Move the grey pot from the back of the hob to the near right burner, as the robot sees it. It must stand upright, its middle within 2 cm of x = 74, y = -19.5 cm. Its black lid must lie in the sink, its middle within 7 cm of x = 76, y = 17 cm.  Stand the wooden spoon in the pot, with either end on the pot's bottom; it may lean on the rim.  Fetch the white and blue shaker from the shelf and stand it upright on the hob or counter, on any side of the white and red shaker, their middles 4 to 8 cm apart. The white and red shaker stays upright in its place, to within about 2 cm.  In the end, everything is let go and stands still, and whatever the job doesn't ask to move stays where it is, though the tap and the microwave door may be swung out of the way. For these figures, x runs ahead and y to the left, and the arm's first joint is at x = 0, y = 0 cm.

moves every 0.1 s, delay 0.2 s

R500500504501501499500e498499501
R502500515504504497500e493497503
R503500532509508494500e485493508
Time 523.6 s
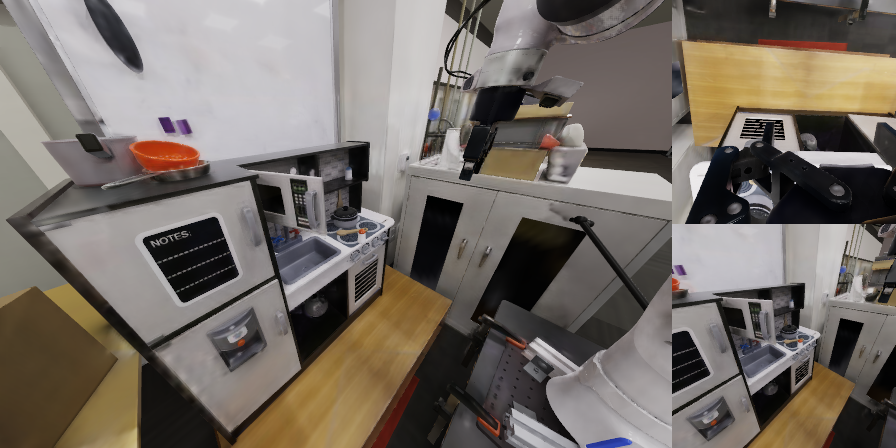C528 R575530358492600499433494426090e646470259

R505499553514513490500e475489513
R505497572519517486500e464485521
R503495588524520485500e454482529
R498494601528520484500e447481539
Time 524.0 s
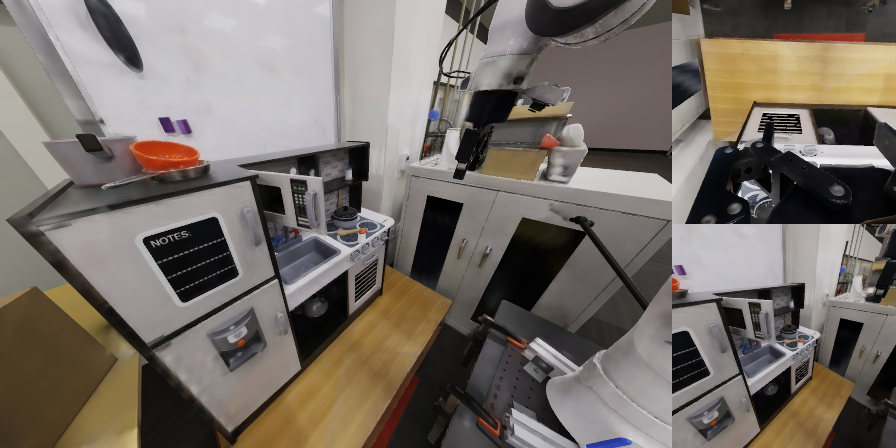C528 R577530369499599511427507433090e642468261

R490494610530519486500e443483548
R480496615531516488500e442486557
R468500616532511492500e442491566
R455508615531506497500e446497573
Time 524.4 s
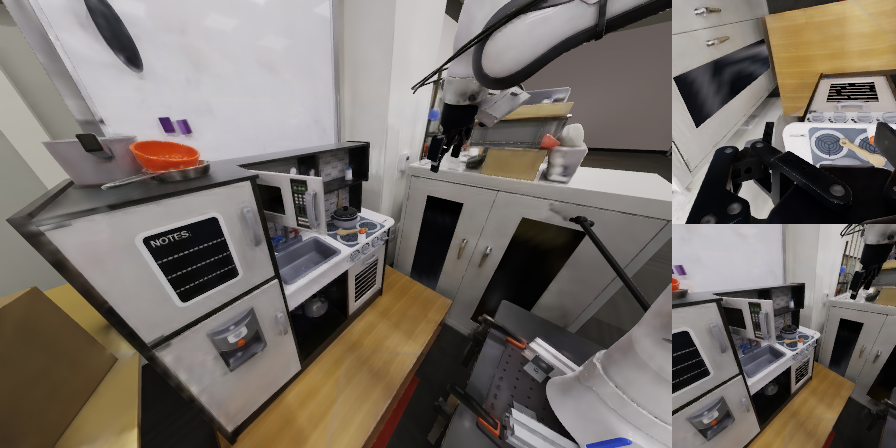C528 R576529394516592536419533451090e631465269

R443518609528501502500e451504579
R433530600525497507500e458511583
R425541588520493512500e465518585
R421551574515490517500e472524585
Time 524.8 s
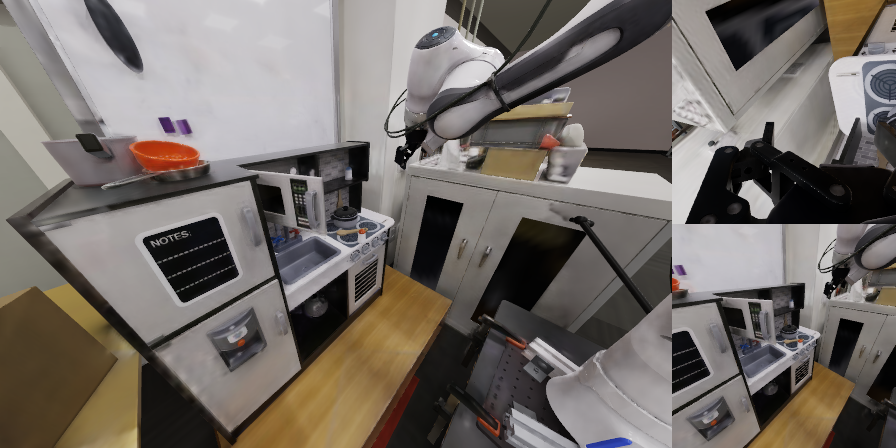C528 R562533429520573565419550469090e616464290

R420557559510488521500e481529583
R423560545505487525500e490534580
R429559532500486527500e497536575
R436555520496487527500e502538568
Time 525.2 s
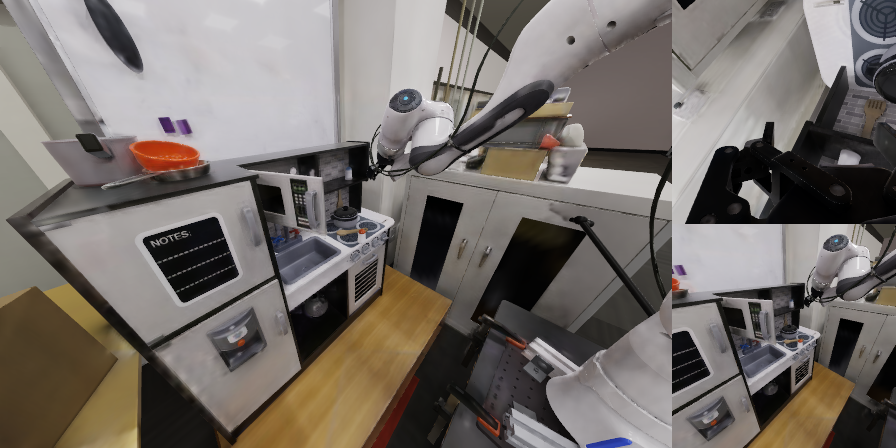C528 R539550446499565576415540465090e609470312

R445548511494488526500e506537560
R453540505493490524500e508535551
R462531501493492521500e509531542
R472522500494494517500e508526532
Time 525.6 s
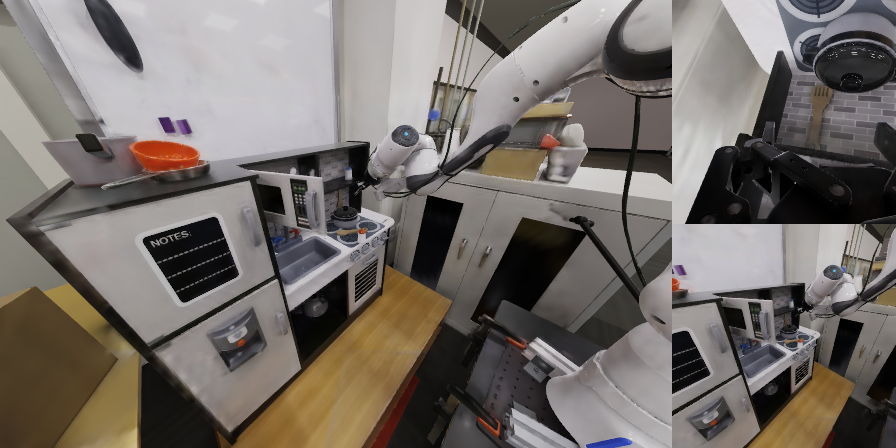C528 R522567448473566570414516452090e609479329

R480512501496496512500e507519522
R488503502498498508500e504511513
R493498503500499505500
R496495503500500503500
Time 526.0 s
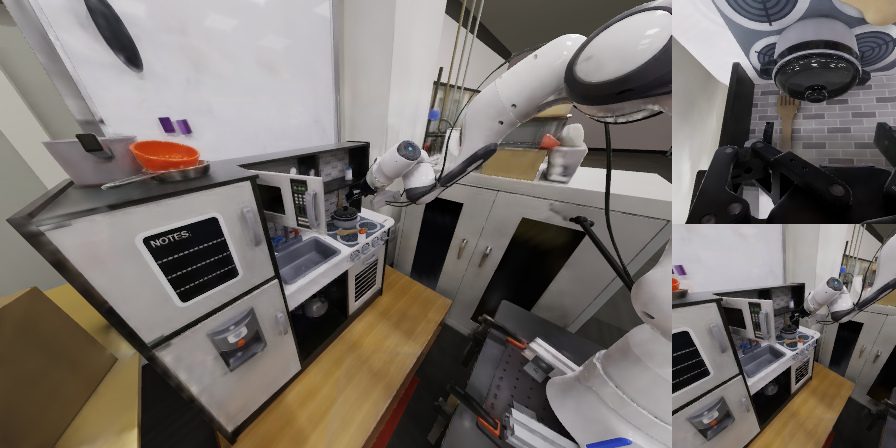C528 R516574447461566565415502447090e611485337

R498495503
R498496503
R499497502
R499497502
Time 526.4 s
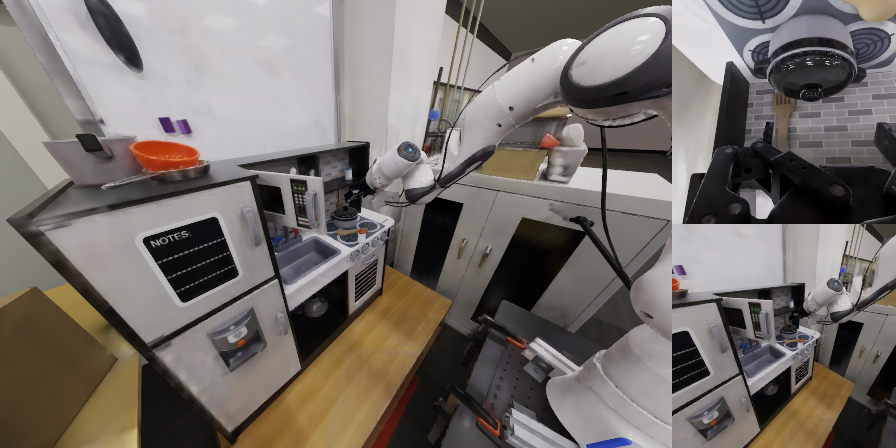C528 R515573447460565565416501446090e611486338

R500497502
R500497503
R500497503
R500497503
R500498502
R500498502
R500498502
R499498502
R499498502
R499499501
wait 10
R494509510500500500487
R487518519500500500487
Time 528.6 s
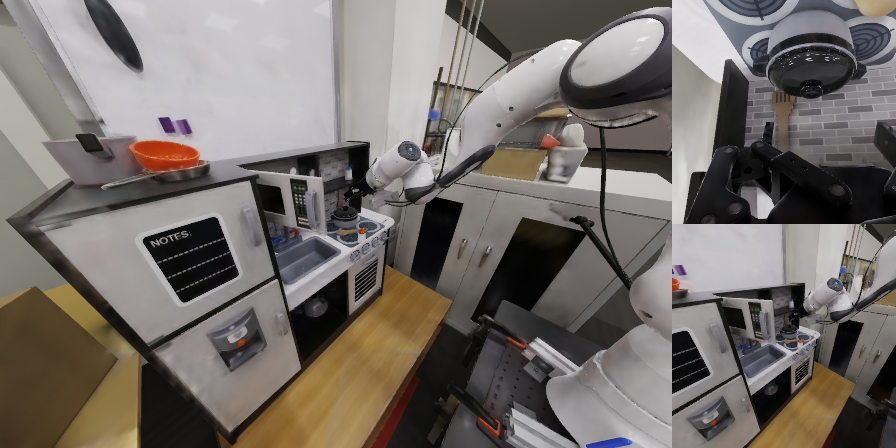C528 R515573448459565565415500447090e611487339

R482526527500500500474
R479531530501499499484
R480528528502499498485
R482525525502499497488
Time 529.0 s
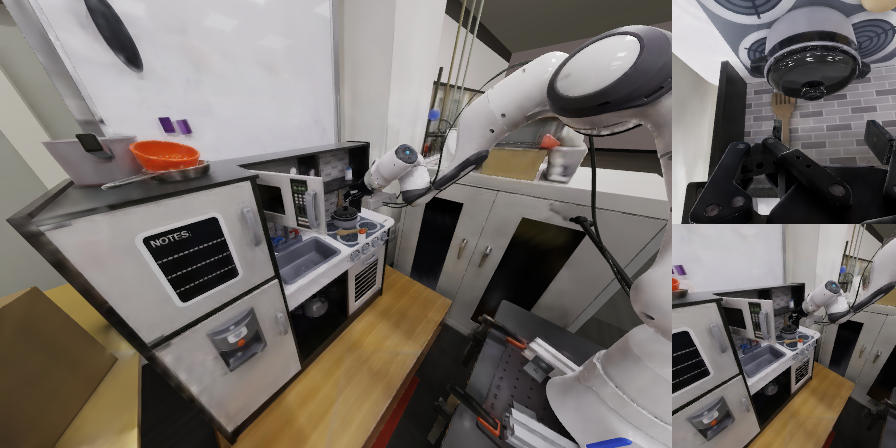C528 R512576451458564564415497447073e610491342

R485520523503499496495
R488516520503499496500
R491512516503499496500
R493511513502500496500
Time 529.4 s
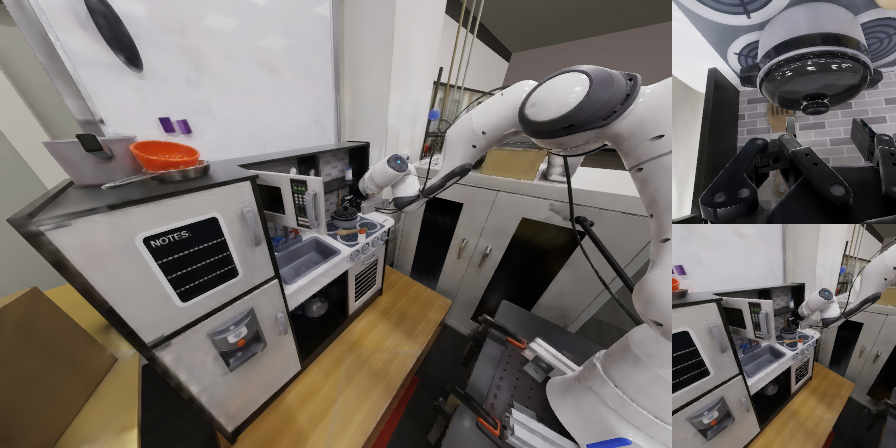C528 R507584458457564563416496447057e608500349

R495511511502500496500
R496511509502500495500
R496511509502500495500
R496512508502500495500
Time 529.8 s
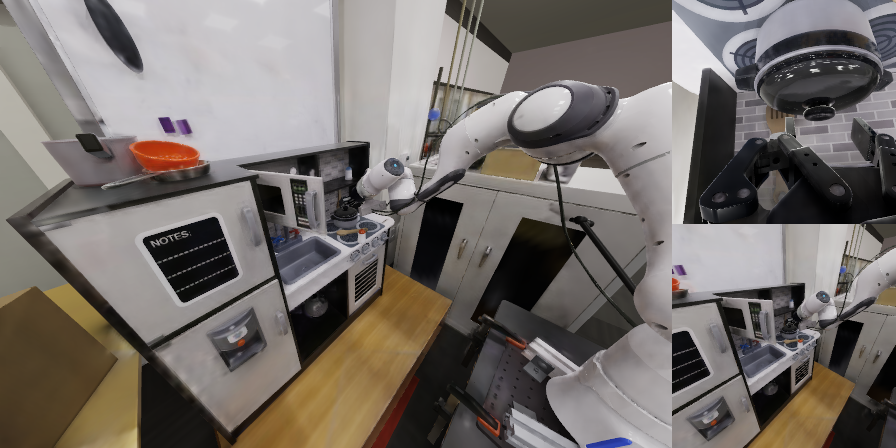C528 R506586460456564563416496446057e607504351

R496511508502500495500
R497509507502500495500
R498506505502499495500
R499504504502499495500
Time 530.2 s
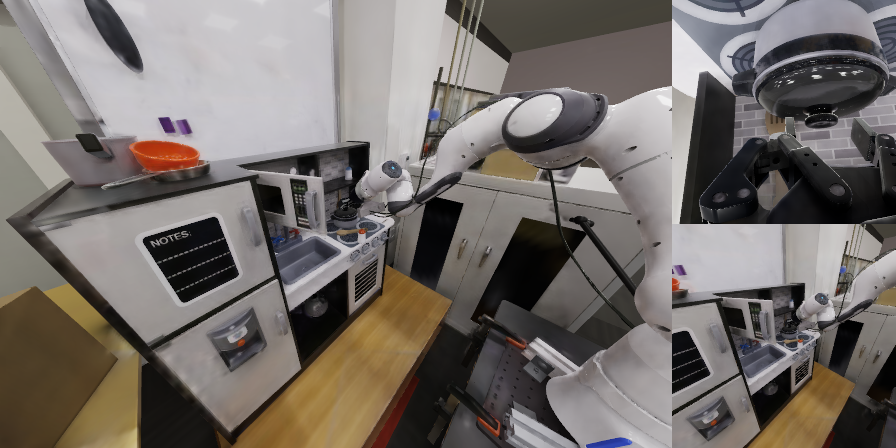C528 R505589461457564563416496447057e606506352

R500503504502500495500
R500503503502500496500
R500503502502500496500
R500503502502500496500
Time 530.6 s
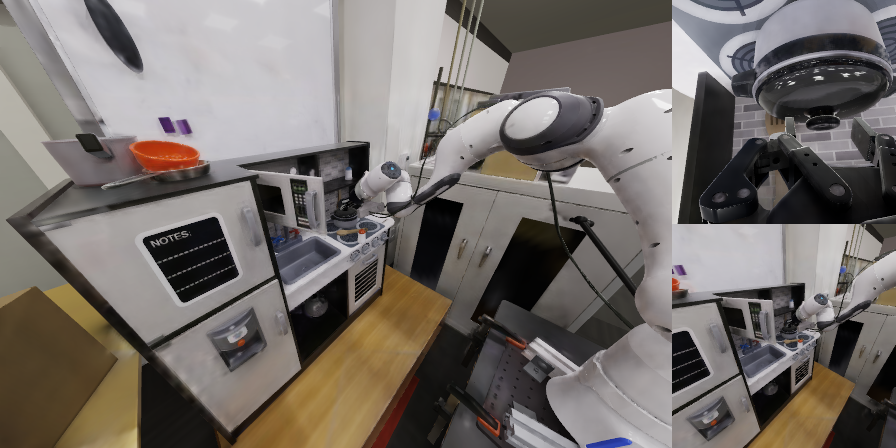C528 R505589462457564564416496446057e606507352

R500503502502500496500
R500503502502500496500
R500503502502500496500
R500503502502500496500
R500502501502500497500
hold
R502500501
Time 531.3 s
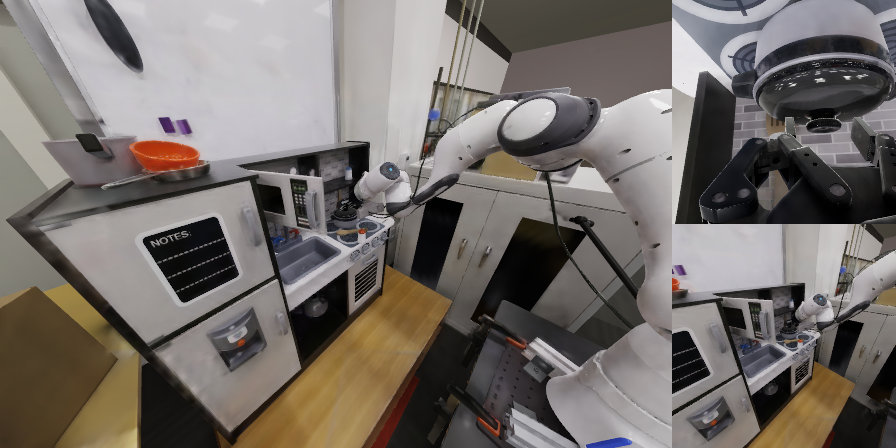C528 R504590462458564564416498446057e605507352

R503499501
R503499501
R502499501
R502499500
R502500500
R502500500
R502500500
R502500500
R502500500
R502500500
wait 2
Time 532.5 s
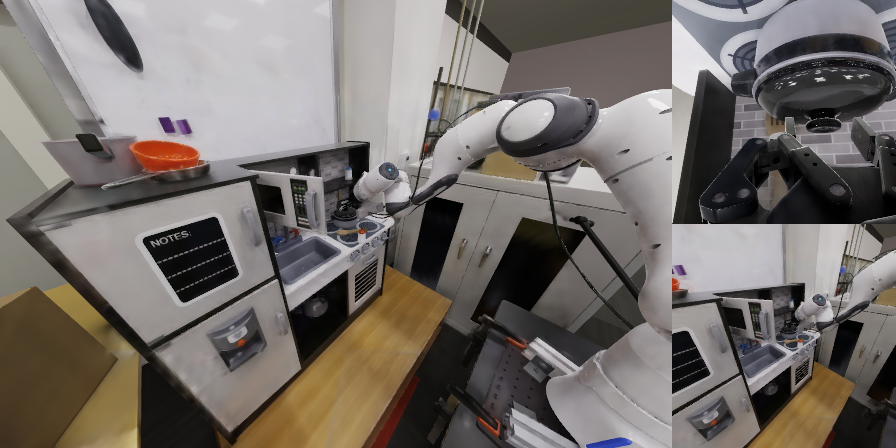C528 R504590462458564564416499446057e604507352

hold
hold
hold
R501499500499500500460
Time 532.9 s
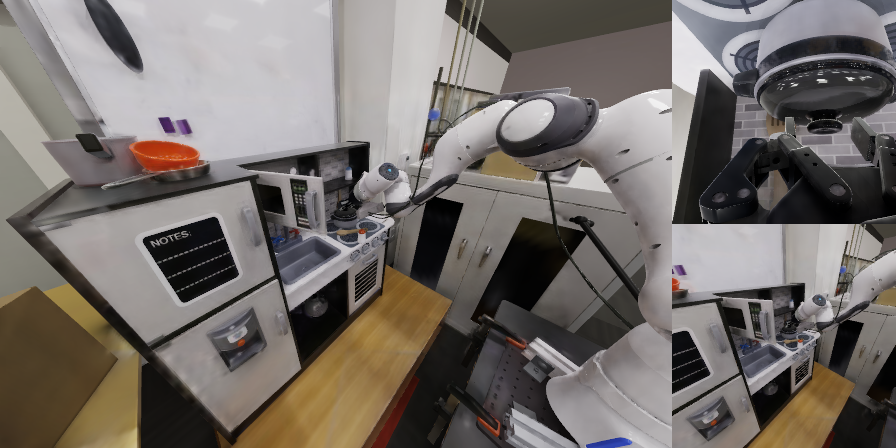C528 R505590462459564565416500446057e604507352

R501499500499500500460
R501499499499500500460
R500499499499500500460
R500499499499500500466
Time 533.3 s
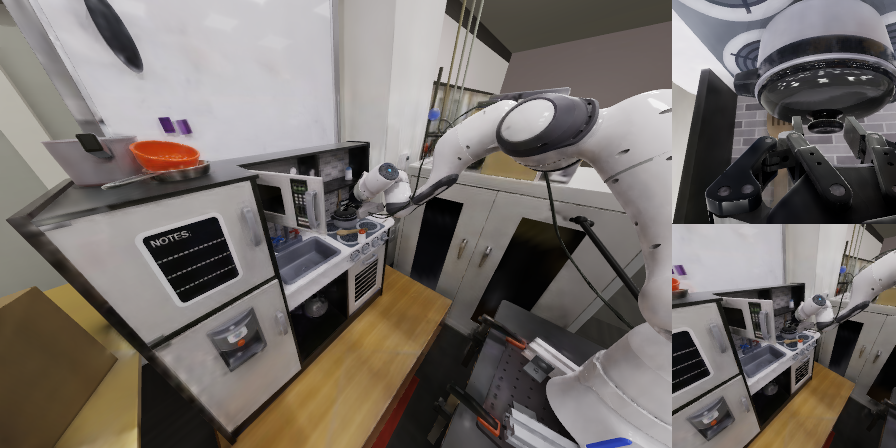C528 R505590463459564565416501446035e604507352

R500500498499500500470
R500500498499500500470
R500500498499500500470
R500500498
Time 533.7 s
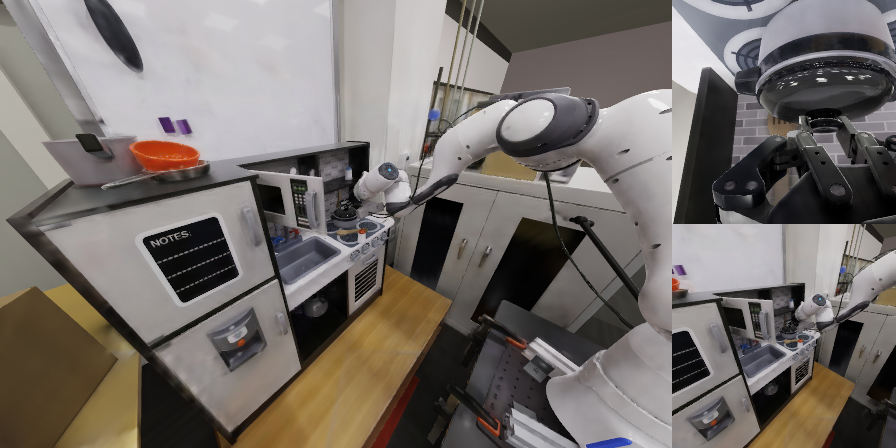C528 R505589463459564565416500446031e604507352

R500500498
R500500498
R500500498
R503492494
R505484490
R504480481499498499490
R504480472499497498490
R499485461498494497490
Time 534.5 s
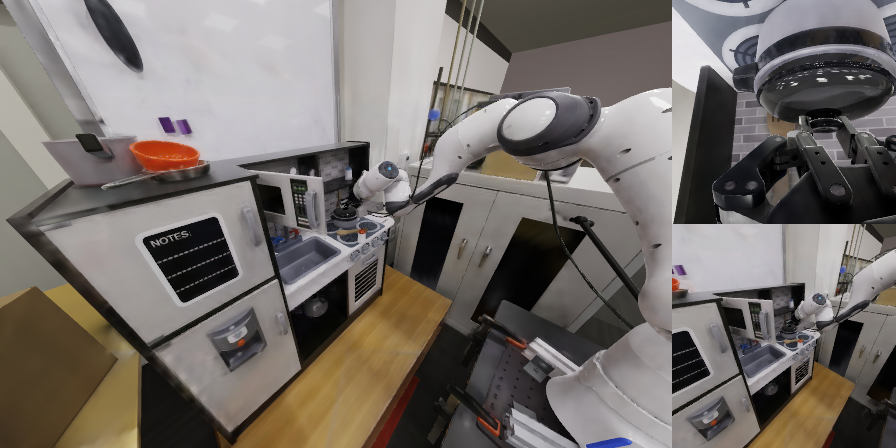C528 R504588462458564565415499447031e604506351

R495490453496492496490
R493494449496491496490
R491496447496491496490
R490496447496491496490
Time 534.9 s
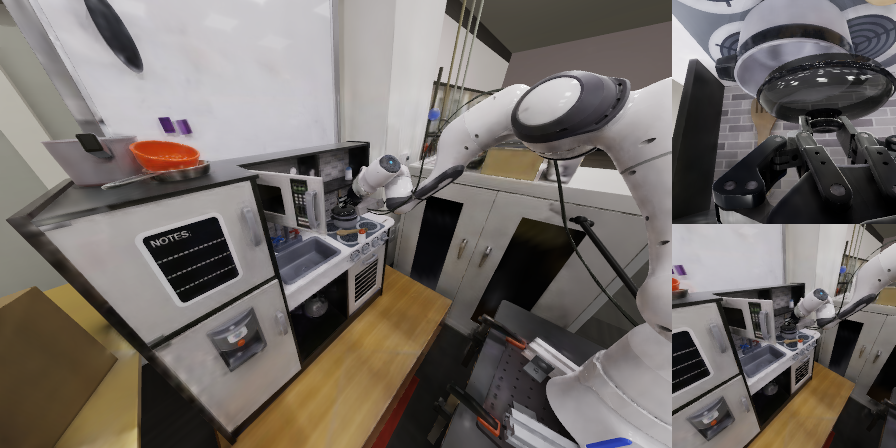C528 R501583454456565562418500443031e605500348

R489495448496491496490
R494495460497493497490
R491496463498494496490
R488497464498494496490
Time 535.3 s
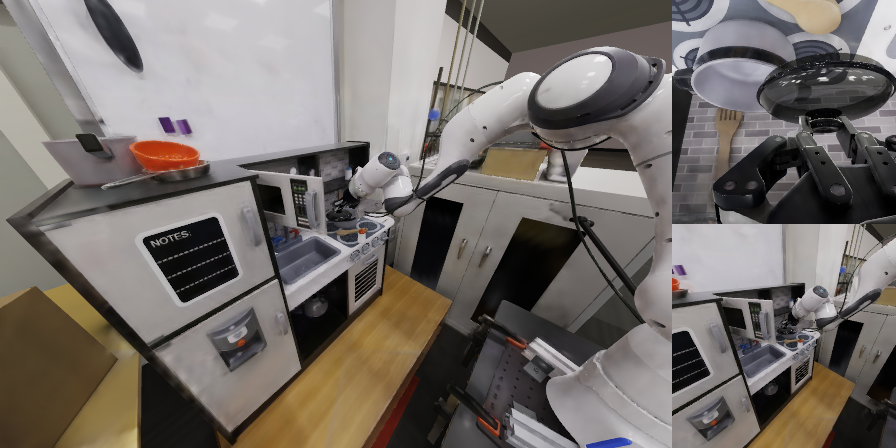C528 R495582438453569554424499435031e606494344

R482497460498493496490
R486497468498494497490
R482497470499495497490
R479498471499495497490
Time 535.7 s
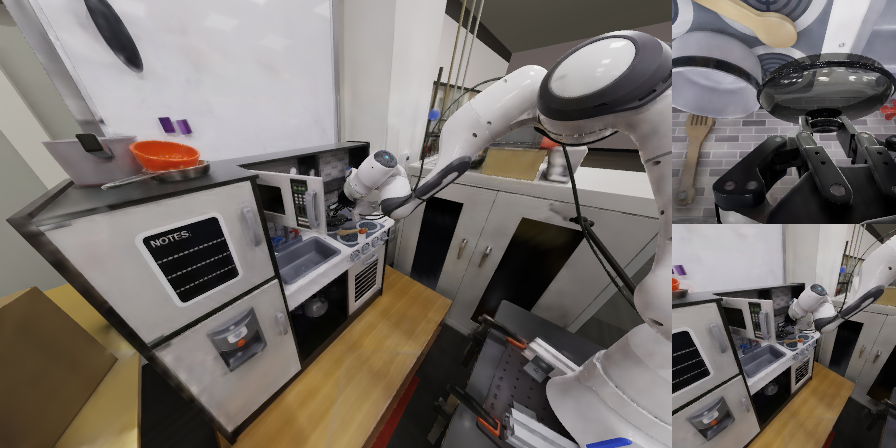C528 R490583429452572550427499431031e605492342

R473499469499495497490
R477498475499496498490
R473499475499496498490
R471499475499496498490
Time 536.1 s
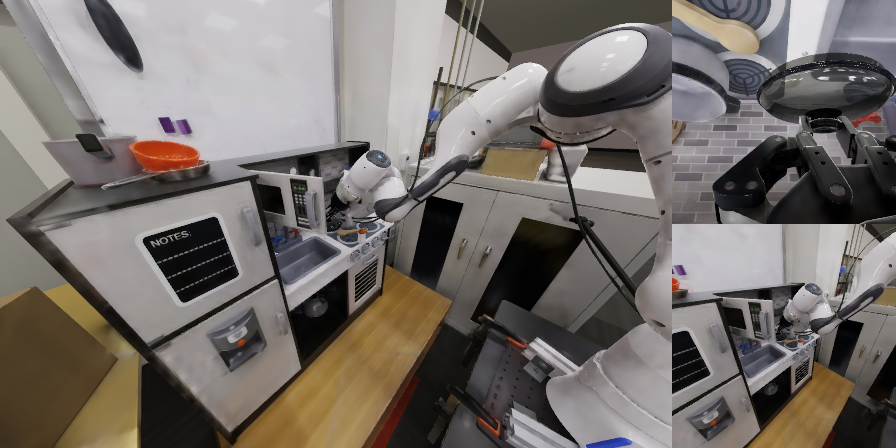C528 R482583419451574546431500428031e603491341

R466501473499495498490
R471500479499496499490
R469506481499496500490
R467511483499496500490
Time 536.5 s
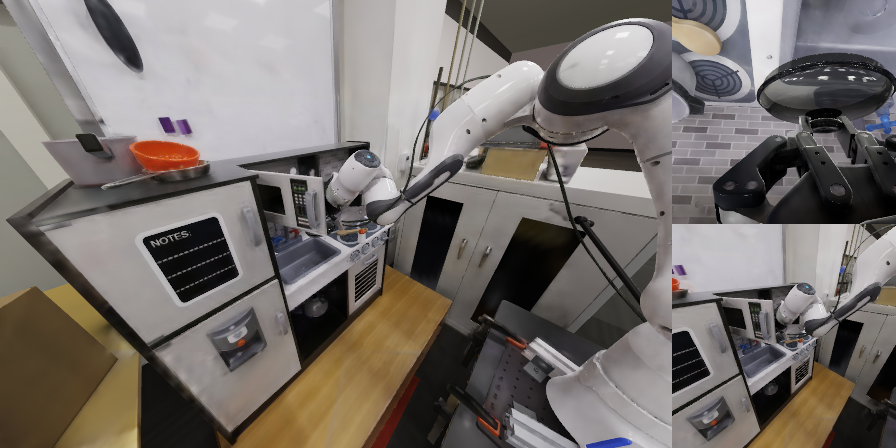C528 R474584410452576543434501425031e599492340

R463515482498496500490
R468512488499497500490
R473521493
R478529499500498501490
